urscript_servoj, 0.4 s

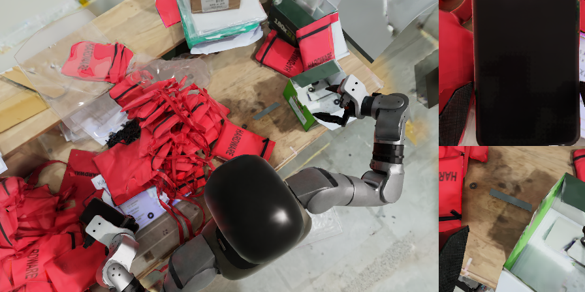R joints 29 -53 -65 -8 27 37 82, 165 -345 181, 70 40 -59, 48 -88 -2, 82. L joints 18 47 39 -26 -112 71 62, 175 316 56, 43 23 -87, 45 -89 -1, 78. Camera 24 53 876, 25 -13 -96, -52 -86 -2
servoj([0.5057, -0.9234, -1.1266, -0.1376, 0.4751, 0.6398, 1.4366]) # right
rq_move(0) # right
servoj([0.3124, 0.8224, 0.6884, -0.4599, -1.9465, 1.2313, 1.0823]) # left
rq_move(13) # left

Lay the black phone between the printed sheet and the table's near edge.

servoj([0.3101, 0.8238, 0.6943, -0.4626, -1.9434, 1.2285, 1.0727]) # left
rq_move(141) # left
